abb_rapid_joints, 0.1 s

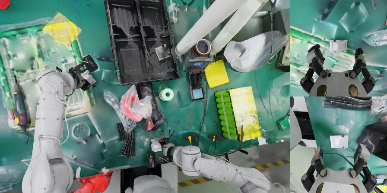R joints -64 -53 27 -122 -56 -26 79, 200 -28 61, -3 34 -94, 100 9 0, 103. L joints 29 -57 -38 -38 50 -52 -40, 559 334 61, 24 -33 -91, -80 -60 1, 102. Camera 444 192 965, 2 -16 -99, 0 -99 16
T_ROB_R: MoveAbsJ [-63.7,-53.0,27.1,-122.0,-55.5,-26.2,78.6], vmax, fine, tool0;
T_ROB_R: g_MoveTo 102.7;
T_ROB_L: MoveAbsJ [29.2,-57.5,-37.6,-38.0,50.2,-52.0,-39.5], vmax, fine, tool0;
T_ROB_L: g_MoveTo 101.8;

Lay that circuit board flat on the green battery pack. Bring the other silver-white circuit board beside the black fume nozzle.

T_ROB_R: MoveAbsJ [-63.7,-53.0,27.0,-122.0,-55.5,-26.1,78.6], vmax, fine, tool0;
T_ROB_R: g_MoveTo 102.3;
T_ROB_L: MoveAbsJ [28.5,-57.0,-35.4,-38.2,49.3,-51.5,-39.2], vmax, fine, tool0;
T_ROB_L: g_MoveTo 102.2;
